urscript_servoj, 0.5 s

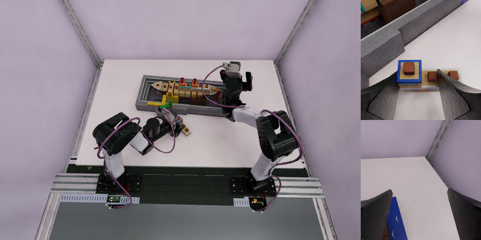R joints 22 100 54 49 50 -23, 469 -264 214, 88 -47 3, -44 -82 36, 85. L joints -38 106 22 75 11 1, 303 31 49, 64 -74 -18, -76 -65 0, 54. Camera -168 6 935, 48 2 -88, 2 -100 -2
servoj([0.3877, 1.7433, 0.9379, 0.8469, 0.8753, -0.4046]) # right
rq_move(5) # right
servoj([-0.6679, 1.8539, 0.3810, 1.3015, 0.1980, 0.0224]) # left
rq_move(97) # left

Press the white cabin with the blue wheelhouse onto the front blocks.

rq_move(3) # right
servoj([-0.6508, 1.4635, 0.4437, 0.8373, 0.1783, 0.0212]) # left
rq_move(217) # left
